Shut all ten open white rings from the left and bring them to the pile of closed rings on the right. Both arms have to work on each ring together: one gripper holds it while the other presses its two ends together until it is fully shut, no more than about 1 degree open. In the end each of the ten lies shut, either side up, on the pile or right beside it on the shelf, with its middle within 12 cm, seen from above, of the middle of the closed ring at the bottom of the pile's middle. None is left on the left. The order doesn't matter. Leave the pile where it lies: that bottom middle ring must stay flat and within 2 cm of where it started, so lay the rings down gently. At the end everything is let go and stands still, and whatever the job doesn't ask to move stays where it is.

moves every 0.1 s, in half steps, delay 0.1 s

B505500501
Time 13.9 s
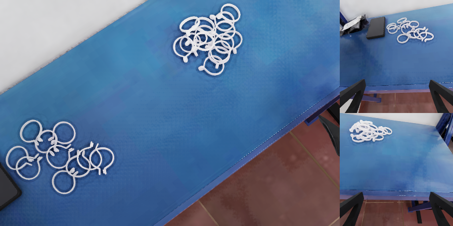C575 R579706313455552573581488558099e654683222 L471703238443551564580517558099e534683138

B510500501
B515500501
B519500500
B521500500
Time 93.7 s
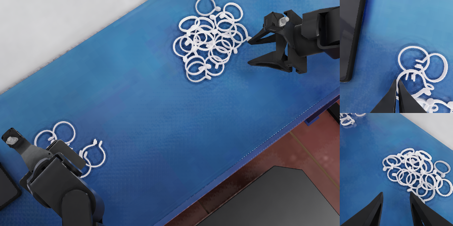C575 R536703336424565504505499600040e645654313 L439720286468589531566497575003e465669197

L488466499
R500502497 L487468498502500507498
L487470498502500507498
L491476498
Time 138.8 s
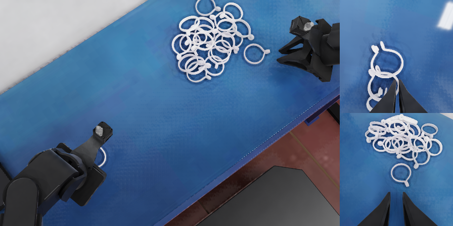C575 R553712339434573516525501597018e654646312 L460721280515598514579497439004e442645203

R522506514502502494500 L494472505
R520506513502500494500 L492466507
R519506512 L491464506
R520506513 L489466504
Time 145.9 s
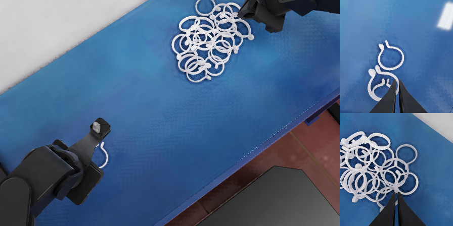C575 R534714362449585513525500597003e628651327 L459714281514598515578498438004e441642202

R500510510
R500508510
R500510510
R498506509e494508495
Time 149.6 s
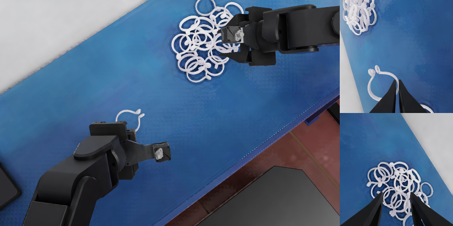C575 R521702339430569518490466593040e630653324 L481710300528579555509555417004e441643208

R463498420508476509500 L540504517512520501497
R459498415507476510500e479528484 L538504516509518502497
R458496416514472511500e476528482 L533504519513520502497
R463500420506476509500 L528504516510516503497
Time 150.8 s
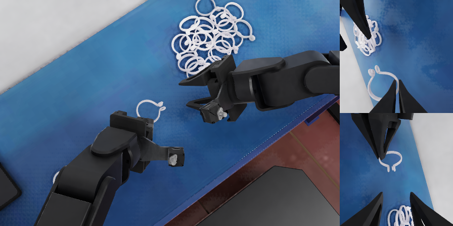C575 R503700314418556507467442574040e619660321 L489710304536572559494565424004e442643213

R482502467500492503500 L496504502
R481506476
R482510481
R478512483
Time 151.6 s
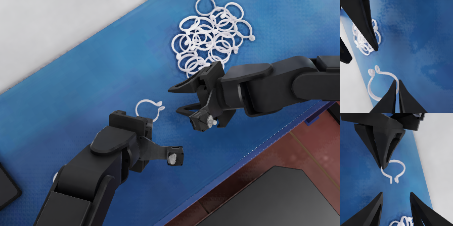C575 R500701312417556506466441573040e615662320 L488710304536573559494565424004e442643213

R492502481
R493502480
R492502481
R494502485
R496502492
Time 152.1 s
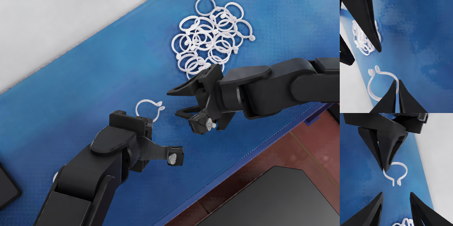C575 R499702310417556504465442573040e614662320 L488710304536573559494565424004e442643213

R500502497
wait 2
R491506496
R483508492499498502500
R483508492
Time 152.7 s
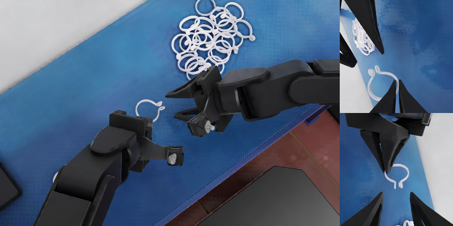C575 R497702309416555503464442573040e613663320 L488710304536573559494565424004e442643213

R487508500
R491510506
R488510503
R489508502
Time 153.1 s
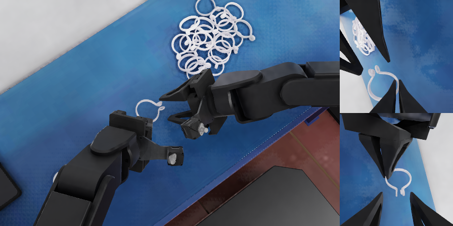C575 R495704309417555503464442573040e611664319 L488710304536573559494565424004e442643213

R489506502
R490508503
R493504502
hold
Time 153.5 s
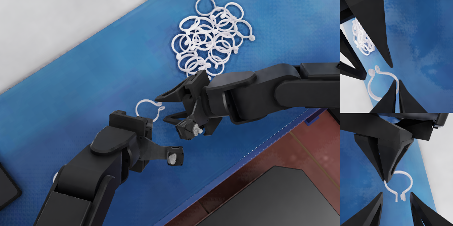C575 R493705309417555503464442573040e609664319 L488710304536573559494565424004e442643213

R500500503500500500460
R500500503500500500460
R500500503500500500474
R502502501498500499494
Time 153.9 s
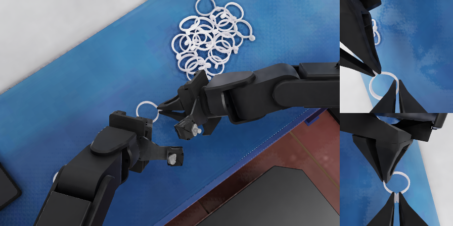C575 R493705309417555503464442573003e609664319 L488710304536573559494564424004e442643213

hold
hold
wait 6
L501500498500500500517
L501500498500500500517
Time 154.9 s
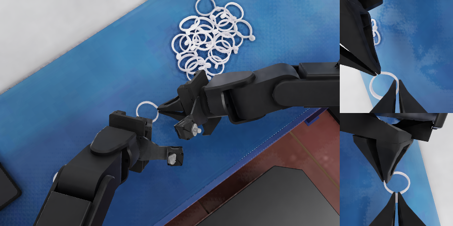C575 R493705309417555502464442573003e609664319 L488710304536573558494564424012e442643213

R502504504 L501496496500500500514
R502508504 L502492491
R502512507 L500486487
R501514508 L502484484
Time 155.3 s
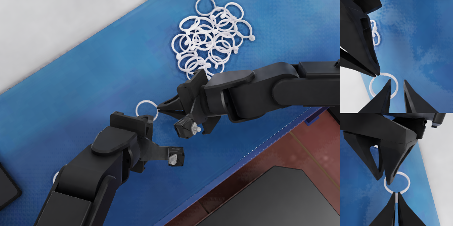C575 R493705310417555502464442573003e609664320 L490709304536573558493564424019e442643212

R518510526500502500498 L477484470498494499500
R536504542497506500498 L457486458494490498500
R551504555487516500498 L451492459488478496500
R555504561479524504498 L461496469483470492500
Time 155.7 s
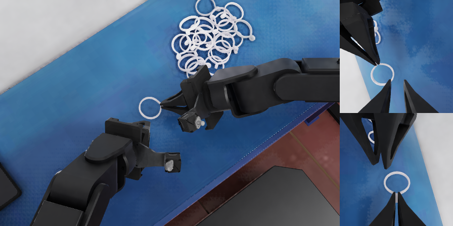C575 R497705317416553504470447579003e613663319 L483707298532575557504559420019e440641208

R548508546475526506498 L476498475483470490500
R547512537475524504498 L479502472481470488500
R548510546476524505498 L470504470482468491500
R550508557476526505498 L467506470482468491500
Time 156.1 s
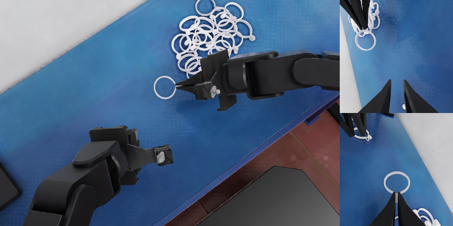C575 R504704324413549507486462591003e621663317 L480706295527580554526547416019e440642204

R554514555476528502498 L467508470480468490500
R552516551476526502498 L463510470480466490500
R551516548476526505498 L457512471479466492500
R551514553476526505498 L452518467476464492500
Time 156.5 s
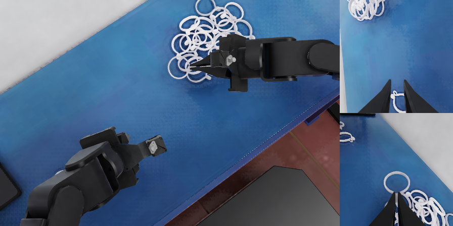C575 R510705333413547513504480598003e626663315 L477706291523585548547533418019e441643200

R552518551476526502498 L452518471479464492500e508512473
R552518551476526502498 L454518471479464492500e508514473
R552520551478524503498 L458520469477464490500
R555526551482522501498e527504480 L460520473479466492500
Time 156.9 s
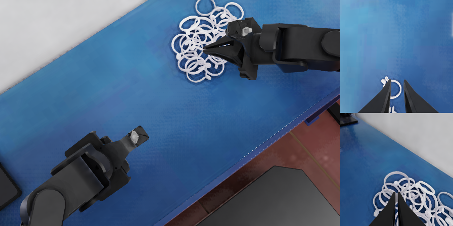C575 R517706342413546519520497598003e630663313 L472707288520589540567518428019e442645197

R553536549491514498498e521500488 L459520472479466492500
R546542542497506498498 L460522470479466492500
R534538528499502494498 L468518476485478496500
R526528519499504494498 L471522478485478496500
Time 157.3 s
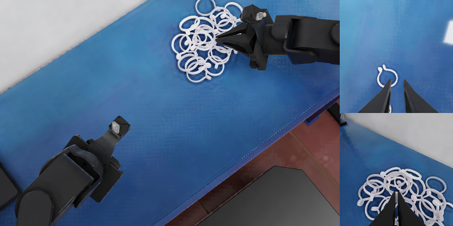C575 R523712348415547521525501597003e632663311 L468708286518592534579507440019e443646196

R513514510 L471526478480472493500
R506506505 L479534484486480495500
R506506502 L490536493494492498500
R504502501 L501534498
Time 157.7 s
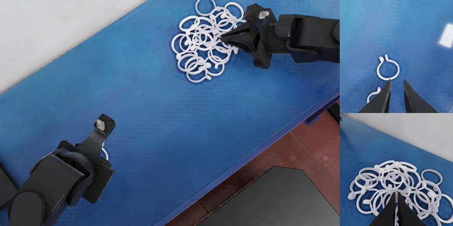C575 R524713349415548522525501597003e632663312 L465711284517594530585501448019e443646196

R504502501 L504530498
R504502501 L500526493
R504502501 L499526492
R504502501 L500528493
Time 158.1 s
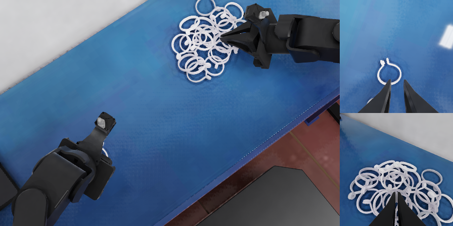C575 R524713349415548522525501597003e632663312 L465713286517594531586502448019e444648198

R504502501 L505530494
R504502501 L506528492
R504502501 L504524488
L502518487
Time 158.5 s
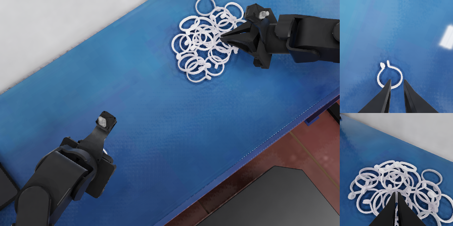C575 R524713349415548522525501597003e632663312 L465715287517593531586502448019e445649199

L501516486
L502516487
L502516487
L500514490
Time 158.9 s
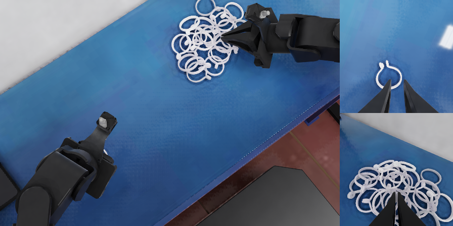C575 R524713349415548522525501597003e633663312 L466716286517594530586501448019e445649199

L498508493
L497504498
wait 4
R500500500500500500516 L505504496
R500500500501500498516 L511506496500502503500
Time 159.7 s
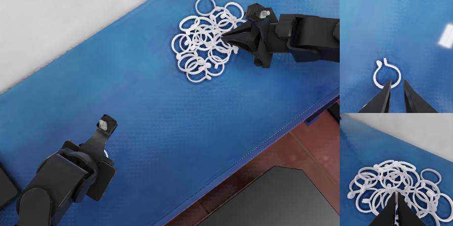C575 R524713349415548522525501597005e633663312 L465718285517594529586500449019e445649198

R500500500501500498514 L513512500
L512512507
R502492497 L512510514
R508486496 L509516512
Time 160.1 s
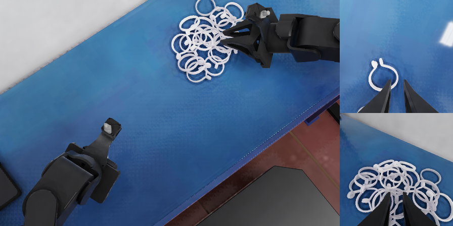C575 R525713349415548522525500597018e634662312 L467720285516594529585502447019e446650199

R516472495 L504514508
R526468492 L504510505
R509468484504490505523 L502504504
R490474477508478509523 L504502505
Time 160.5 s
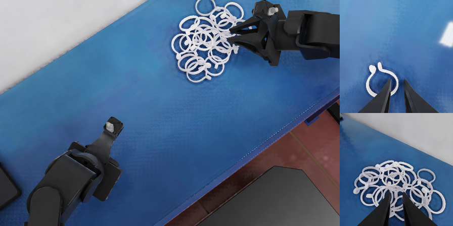C575 R528707347413546519520499598033e636660313 L467722286516594529585502448019e447651200

R475484474511472508513 L505502504501500498481
R469486475514468508500 L505500504501500498481
R469494475514466508500 L502500504501500498493
R472500477512468507500 L502500504
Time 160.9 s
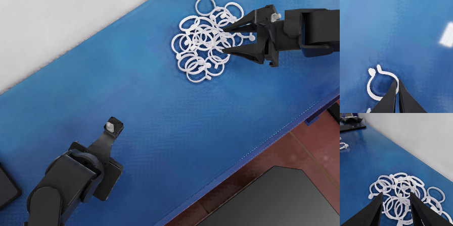C575 R521702341407537501497489599040e634657317 L467722286517594530585501448004e447651200

R473500480514468505500 L502502504
R470498477512468507500
R465496474512468507500 L503494502
R463500470512468507500 L503486502
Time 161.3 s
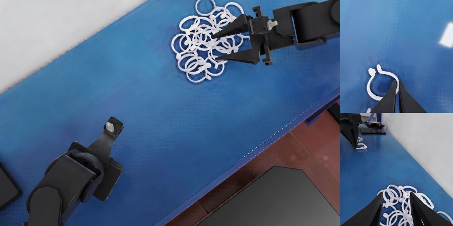C575 R517700337407533483475477594040e628654323 L467722286517594529585501448004e447651200

R456496465510466510500 L500468503
R450496460510466510500 L499448504
R448496459513466510500 L511436518510510513498
R451494459512464511500 L518432529516518525498
